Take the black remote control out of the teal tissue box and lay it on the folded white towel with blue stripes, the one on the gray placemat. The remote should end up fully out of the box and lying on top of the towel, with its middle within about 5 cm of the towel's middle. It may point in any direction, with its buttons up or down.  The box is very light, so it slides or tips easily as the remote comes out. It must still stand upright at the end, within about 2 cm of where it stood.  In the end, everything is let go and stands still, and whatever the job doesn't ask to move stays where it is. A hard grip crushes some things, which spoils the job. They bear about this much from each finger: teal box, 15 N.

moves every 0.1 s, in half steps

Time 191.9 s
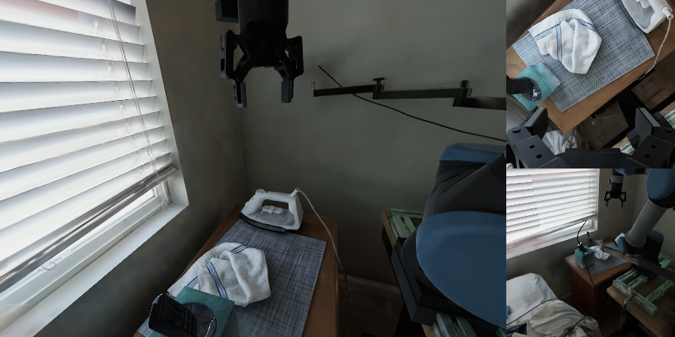C523 R507509348498600500588502548085

R496510495502494504500
R491518488503490507500
R480546471507476516500
R472564459511466521500
R459590444516452531500
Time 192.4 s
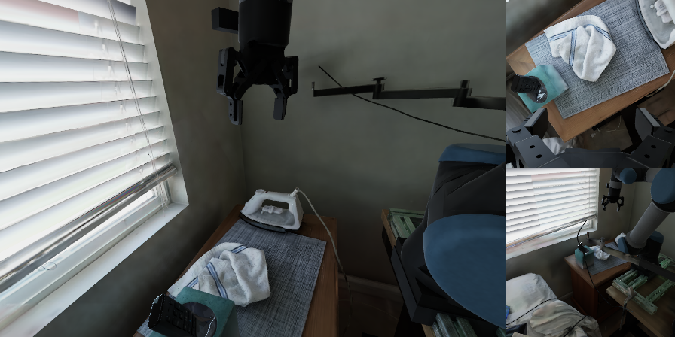C523 R503517343487599504578508562085

R454600438518446535500
R451610432519440538500
R451610432519440538500
R451610432519442538500
R451610432519442538500
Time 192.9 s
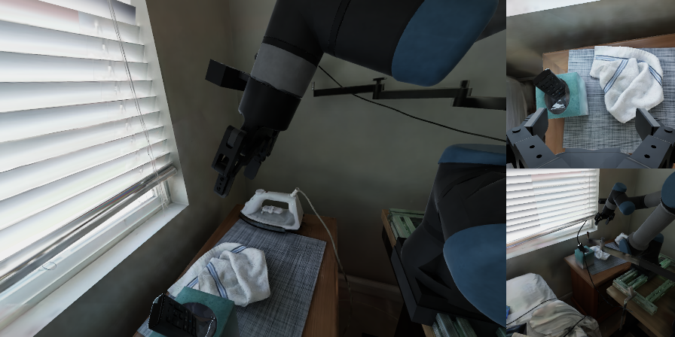C523 R491540329455589506539513591085

R451610432518442535500
R450610433518440535500
R453602440516446531500
R457596445515450528500
R463576453512462522500
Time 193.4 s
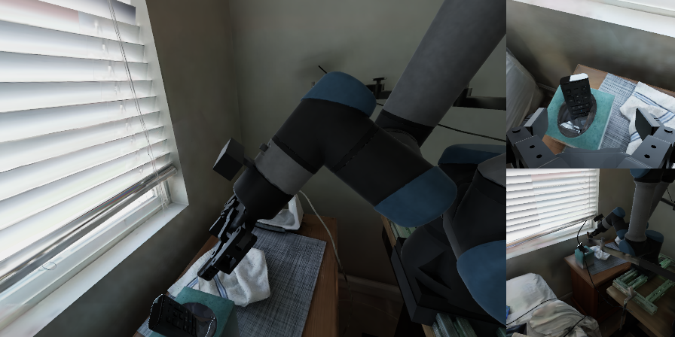C523 R479562317432573494496504600085

R470562465510468518500
R479540477506480513500
R485528486504484509500
R494512494501494503500
R500506496
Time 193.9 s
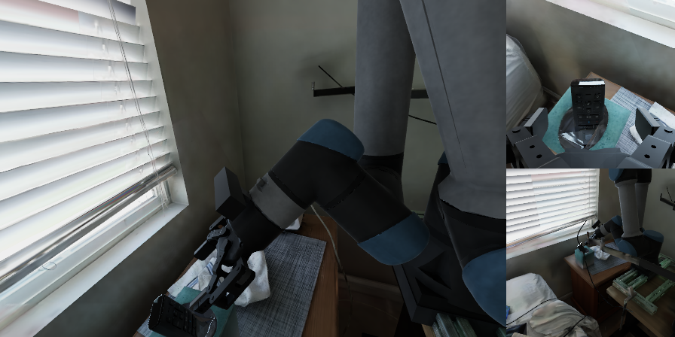C523 R474569313428568488482499598085

R504502498
hold
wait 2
R493508496
R484516495
R468534492498494499500
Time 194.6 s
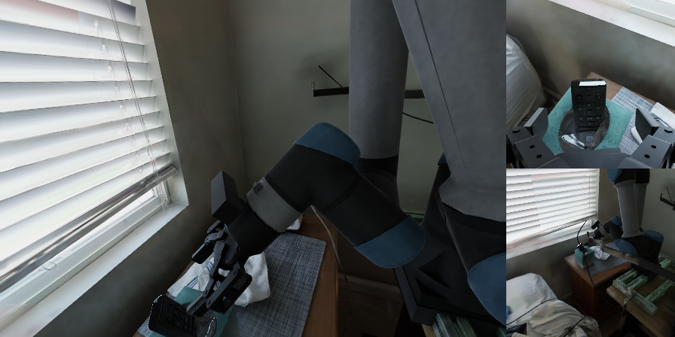C523 R473571312428568487482499598085

R457544490499490497500
R449550487499490497500
R452548487501494498500
R460544489
R466536491
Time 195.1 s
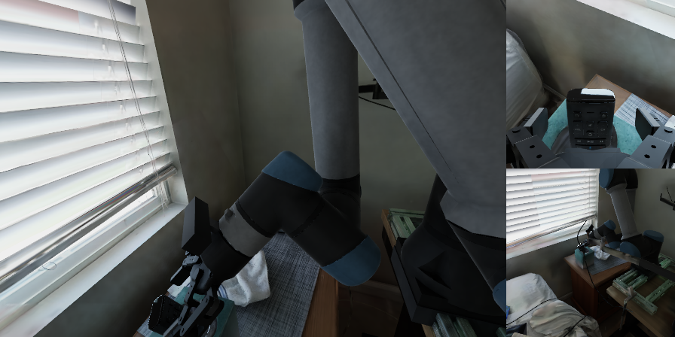C523 R462581310429569483477499597085

R478524493500500500489
R487516494500500500489
R495508497500500500491
R497504498
hold
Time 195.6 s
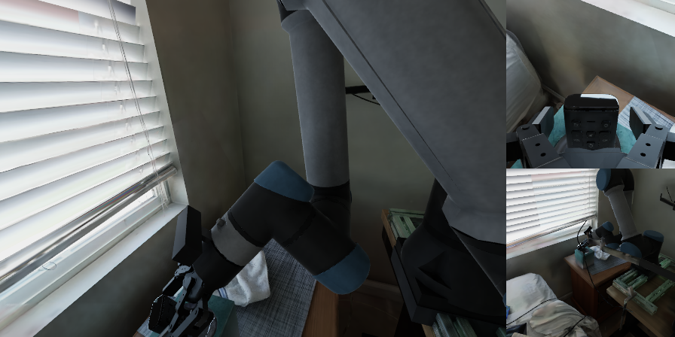C523 R460583309429569483476499597074

hold
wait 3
R500502500500500500460
R500500500500500500460
R500500500500500500460
R500500500500500500460
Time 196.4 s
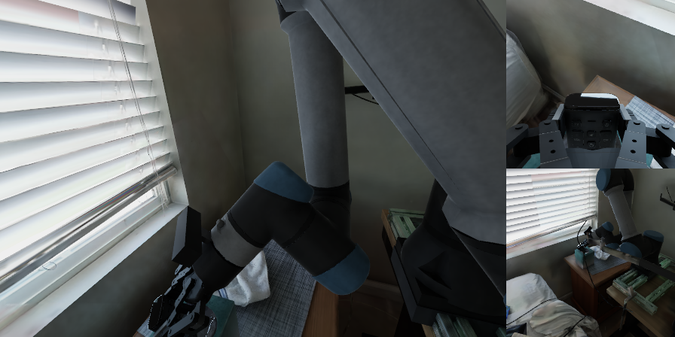C523 R460584309429569483477499597047

R500500500500500500460
R500498500500500500460
R498490499500500500460
R494480499
R485456493
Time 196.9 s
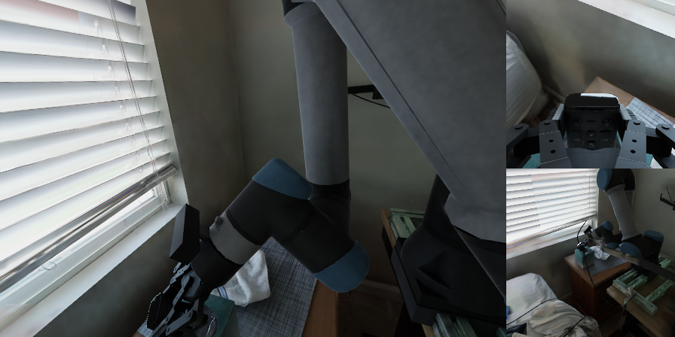C523 R459582309430569483477500597047

R479438492
R474422489
R474418489
R471412486
R471408486
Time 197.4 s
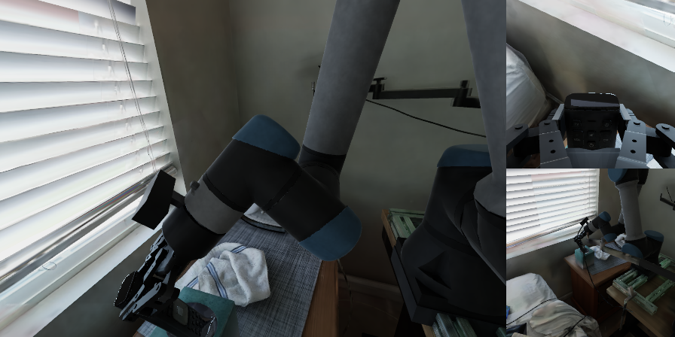C523 R454565306430569483477500597047

R469402485
R469398485
R482420522503514488490
R499444558505528473490
R518492596506544457490
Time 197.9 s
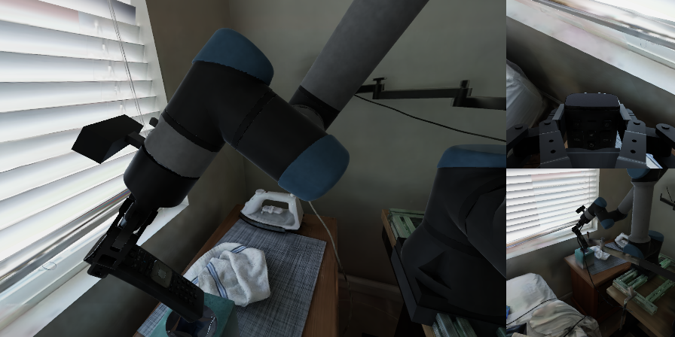C523 R450549311437577492487500599047

R526522606503550450490
R531548609499556445490
R531550602494556445490
R528554595489556446490
R527556592483556447490
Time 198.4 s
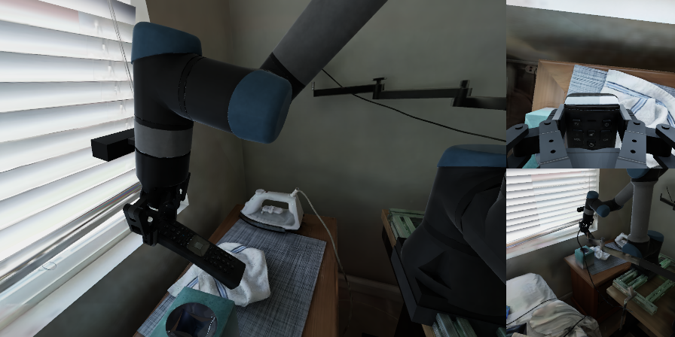C523 R457559333476597508530500596047

R528560591480558450490
R528564591476558452490
R531574595471558456490
R530580599467560458490
R531592602469558467490
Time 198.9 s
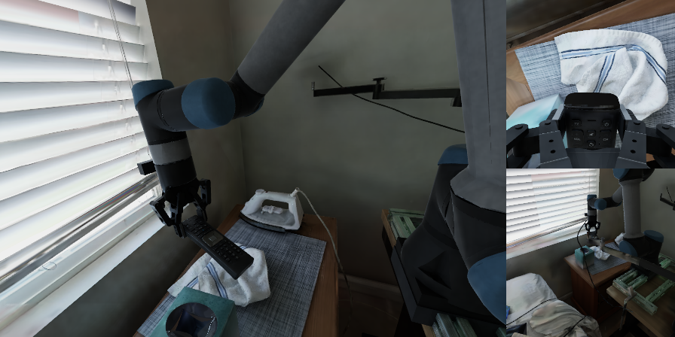C523 R464575354512599488569500572047

R530602606470554472490
R528608595481540486490
R524604583490530494490
R517590556498516499490
R514580542498508499490
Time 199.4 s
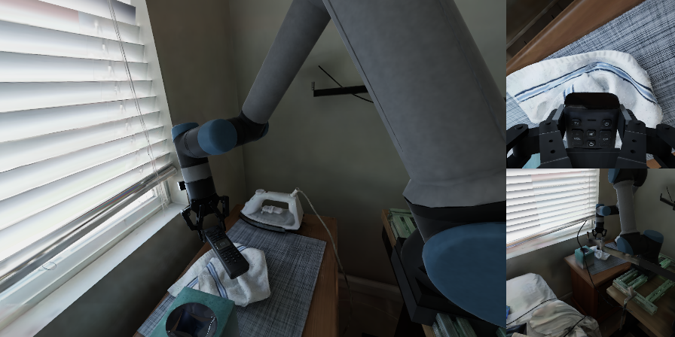C523 R469597372516595474585500552047

R509556520
R505540510
R502518504
R503510502
R503502502
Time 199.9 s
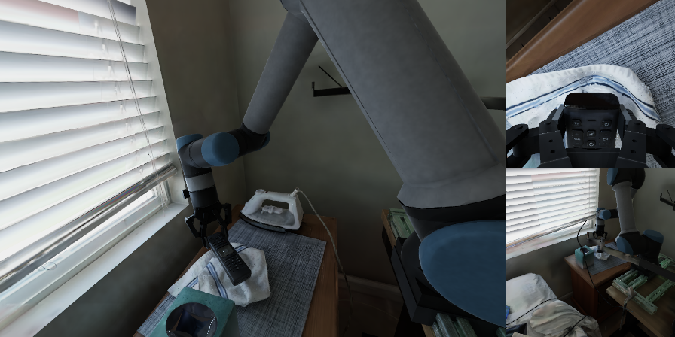C523 R469604374516595474585500552047

R503502502
hold
hold
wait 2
R500512500
R500522500
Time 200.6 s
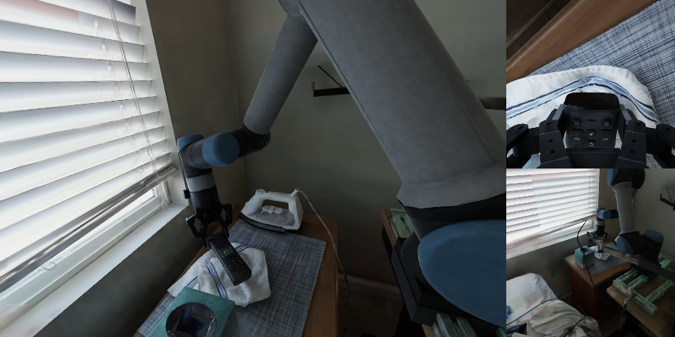C523 R470605374516595473585500552047

R500530500
R500532500
R500528500
R501524498
R501514498
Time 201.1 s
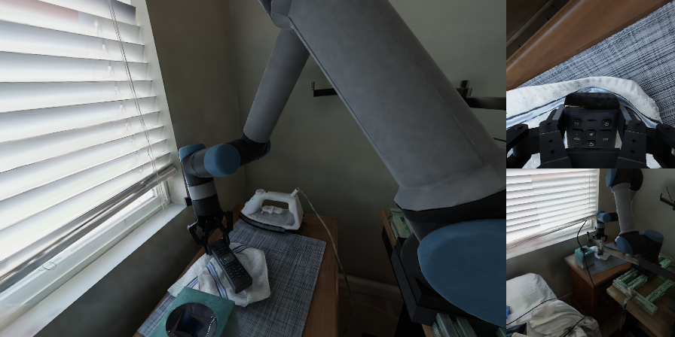C523 R470611374516595473585500552047

R500510500
R500504500
hold
hold
hold
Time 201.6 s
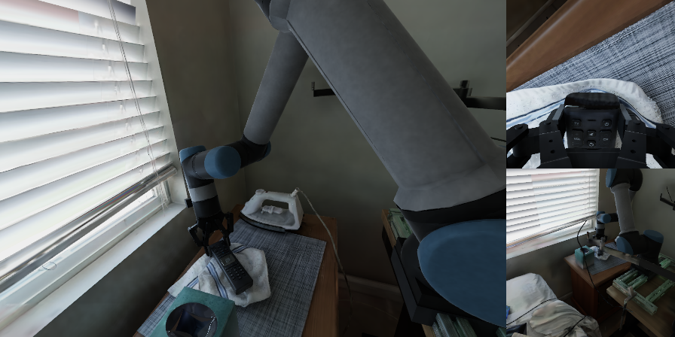C523 R470612374516595473585500552047

R498500499500500500515
R498498499500500500515
R498498499500500500515
R497498501500500500508
R497496501
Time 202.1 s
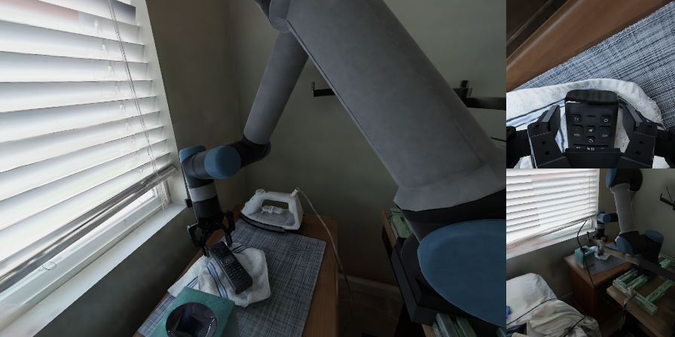C523 R470612374516595473585500552061

hold
R500490500
R500482500
R501460498
R503442499
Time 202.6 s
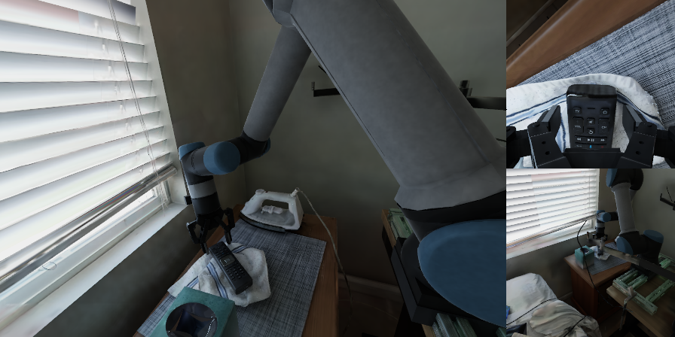C523 R470609374516595473585500552061

R508418498500500500524
R512408496500500500524
R515412495502500501522
R515424495502500501509
R514448497
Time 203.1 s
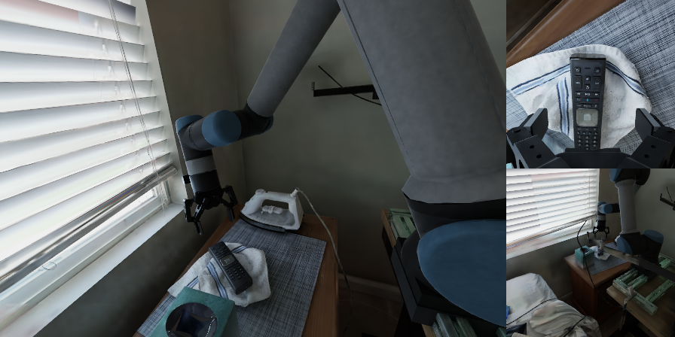C523 R472590373516595474585500552085

R511464497
R507484500
R504492500
R503498502
R503498502
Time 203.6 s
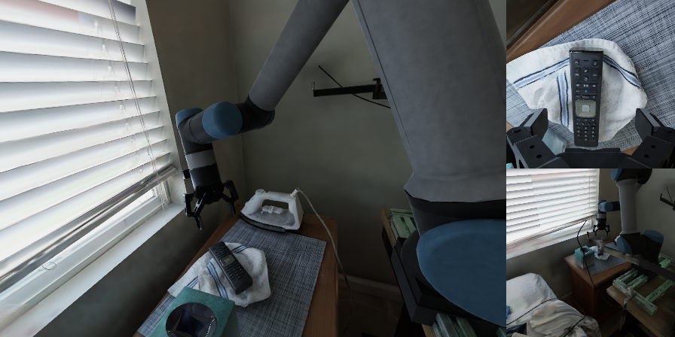C523 R473587372516595474585500552085

hold
hold
hold
hold
hold
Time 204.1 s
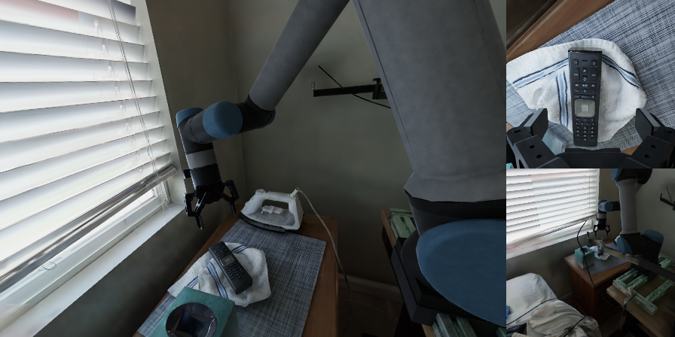C523 R473587373516595474585500552085

hold
hold
hold
hold
hold
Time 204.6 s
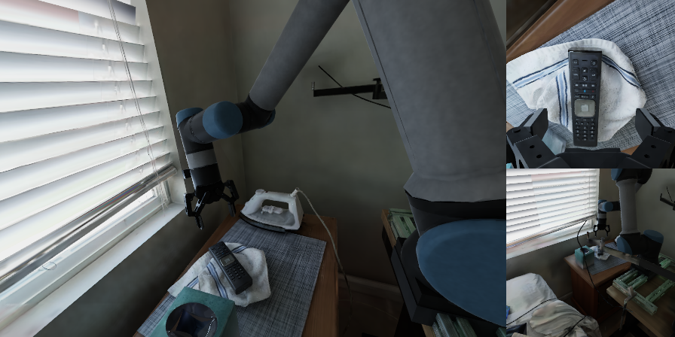C523 R473587373516595474585500552085

done
